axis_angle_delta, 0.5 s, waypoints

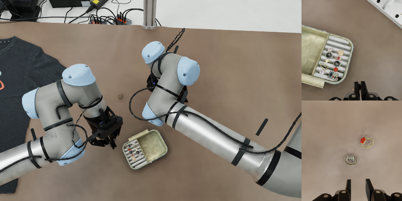R 556 -182 42, -19 -48 -86, 93 -36 0, 25. L 359 94 92, -44 -24 -86, -68 72 14, 7. Camera 211 -28 844, 40 -1 -92, 3 -100 3

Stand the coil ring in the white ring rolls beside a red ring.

right position: 0.0 1.7 -0.2; rotation: -0.95 0.30 0.04 2.6; gripper: 2.6
left position: -1.9 -0.2 -0.3; rotation: -0.87 0.41 -0.29 9.6; gripper: 0.0
